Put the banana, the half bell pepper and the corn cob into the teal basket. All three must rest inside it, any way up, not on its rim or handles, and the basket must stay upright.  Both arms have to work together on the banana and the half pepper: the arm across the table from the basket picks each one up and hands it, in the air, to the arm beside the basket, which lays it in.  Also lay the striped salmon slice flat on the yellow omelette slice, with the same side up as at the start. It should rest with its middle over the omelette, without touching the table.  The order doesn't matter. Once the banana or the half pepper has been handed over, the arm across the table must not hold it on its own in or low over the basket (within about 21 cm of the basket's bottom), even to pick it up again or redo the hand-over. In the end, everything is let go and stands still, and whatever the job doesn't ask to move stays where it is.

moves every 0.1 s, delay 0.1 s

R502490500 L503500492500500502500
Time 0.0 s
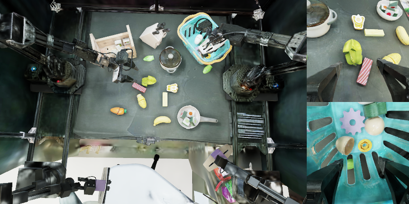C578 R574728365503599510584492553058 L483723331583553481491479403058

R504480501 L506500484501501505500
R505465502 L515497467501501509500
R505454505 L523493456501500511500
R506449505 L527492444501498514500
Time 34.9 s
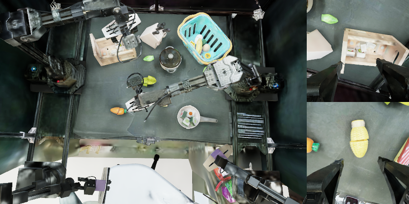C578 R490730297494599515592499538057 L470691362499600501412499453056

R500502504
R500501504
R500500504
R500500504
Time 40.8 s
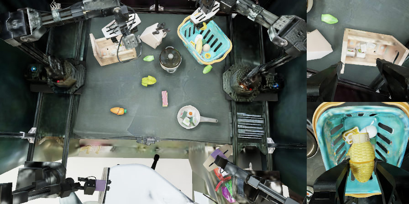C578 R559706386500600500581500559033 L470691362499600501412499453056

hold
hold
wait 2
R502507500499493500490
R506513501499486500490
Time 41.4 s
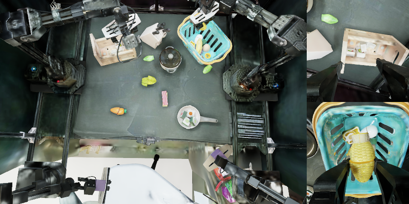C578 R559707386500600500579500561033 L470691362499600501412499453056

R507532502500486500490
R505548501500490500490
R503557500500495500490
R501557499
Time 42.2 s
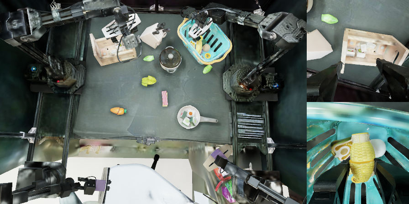C578 R562733387500600500570501572033 L470691362499600501412499453056

R501503498
hold
R500500499500499500514
R500499499500499499514
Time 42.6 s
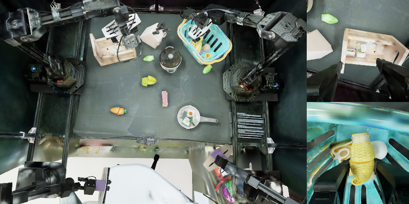C578 R562734387500600500569501572035 L470691362499600501412499453056

R500499499500500500510
hold
R499490500
R499481500
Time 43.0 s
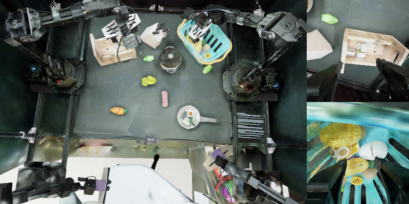C578 R562734386500600499569500572045 L470691362499600501412499453056

R499463501
R497447503
R498434500
R501427498
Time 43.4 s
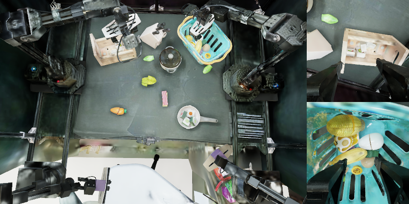C578 R562721385501600498569501572045 L470691362499600501412499453056

R504430493
R506435491
R505451492501500501512
R504462494501501501512
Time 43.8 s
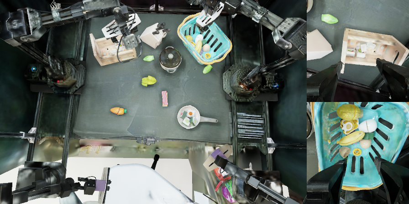C578 R565701383501600498569501573050 L470691362499600501412499453056

R501477497502501501507
R499486499
R497491500
R497493501
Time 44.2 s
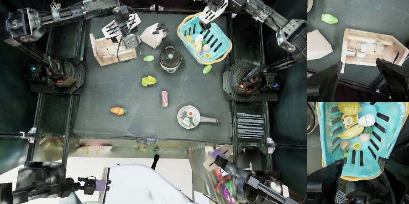C578 R566697382502600498569500572057 L470691362499600501412499453056

R497493501
R496493500
R497494500
R498497500
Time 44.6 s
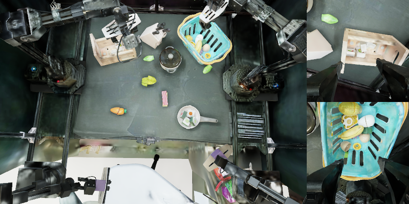C578 R565695382501600499570500572057 L470691362499600501412499453056

hold
hold
hold
hold
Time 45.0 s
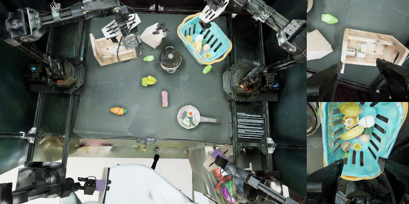C578 R565695382500600500569500572057 L470691362499600501412499453056

hold
hold
hold
hold
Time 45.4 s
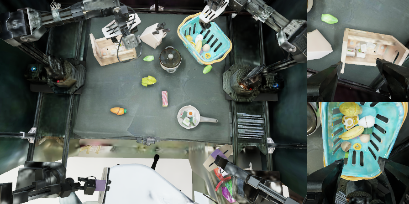C578 R565695382500600500569500572057 L470691362499600501412499453056

hold
hold
hold
hold
